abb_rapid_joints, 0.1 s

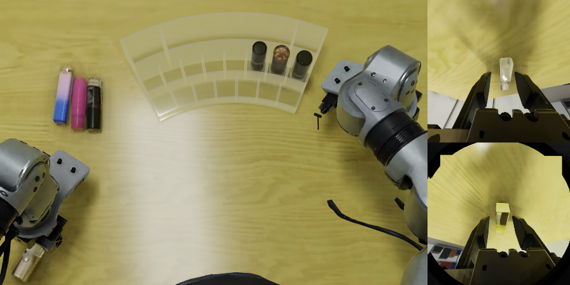R joints -75 -41 67 35 -5 72 82, 282 -243 26, -20 -17 -96, 68 -74 -1, 40. L joints -79 64 -75 6 -91 92 8, 204 234 24, -20 17 -96, -62 -78 -1, 40. Camera 107 14 954, 20 -3 -98, -12 -99 0
T_ROB_R: MoveAbsJ [-75.2,-41.0,67.0,34.9,-5.0,72.5,81.6], vmax, fine, tool0;
T_ROB_R: g_MoveTo 40.0;
T_ROB_L: MoveAbsJ [-79.4,63.8,-74.5,6.1,-90.6,91.5,8.3], vmax, fine, tool0;
T_ROB_L: g_MoveTo 39.9;

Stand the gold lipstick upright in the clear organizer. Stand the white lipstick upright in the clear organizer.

T_ROB_R: MoveAbsJ [-74.6,-37.8,65.5,41.3,-4.7,70.3,79.6], vmax, fine, tool0;
T_ROB_R: g_MoveTo 40.3;
T_ROB_L: MoveAbsJ [-77.5,62.8,-73.3,9.4,-96.3,89.9,14.4], vmax, fine, tool0;
T_ROB_L: g_MoveTo 40.2;
